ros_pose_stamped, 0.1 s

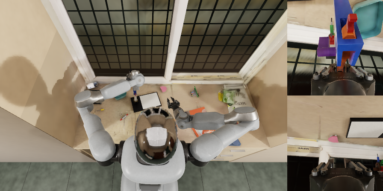R 490 -158 166, 86 21 -47, -24 97 -1, 28. L 678 155 240, 68 21 -70, -23 97 6, 26. Camera -151 26 1309, 50 2 -86, 0 -100 -2
right_pose: {position: {x: 0.4903, y: -0.1584, z: 0.1658}, orientation: {x: -0.107, y: 0.850, z: 0.059, w: 0.513}}
right_gripper: {position: 0.0282}
left_pose: {position: {x: 0.6780, y: 0.1548, z: 0.2396}, orientation: {x: -0.094, y: 0.917, z: 0.074, w: 0.381}}
left_gripper: {position: 0.0259}

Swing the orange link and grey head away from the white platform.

right_pose: {position: {x: 0.4904, y: -0.1587, z: 0.1659}, orientation: {x: -0.106, y: 0.850, z: 0.059, w: 0.512}}
right_gripper: {position: 0.0276}
left_gripper: {position: 0.0229}
